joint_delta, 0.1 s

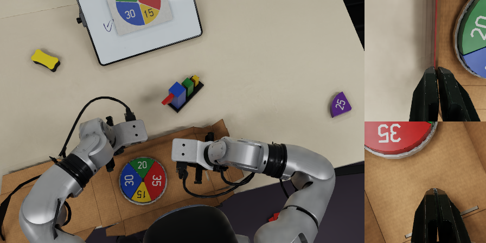R joints -48 -54 46 -28 52 68 14, 240 -54 28, 18 49 -85, 94 -34 0, 0. L joints -86 44 -83 9 -26 49 -59, 309 96 46, 0 -15 -99, -100 -3 0, 3. Camera 63 10 929, 29 -8 -95, -27 -96 0

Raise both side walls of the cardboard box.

R490491474487531525499500 L504498499492501506512497
